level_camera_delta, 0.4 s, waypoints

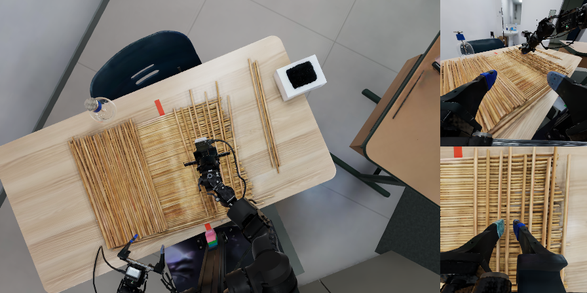R -55 1317 59, -15 77 62, 96 -2 26, 14. L -238 1221 -277, 36 -3 93, 93 -3 -36, 91. Camera 1356, 0 100 4, 100 0 0

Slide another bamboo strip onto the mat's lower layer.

R498511499500500501499
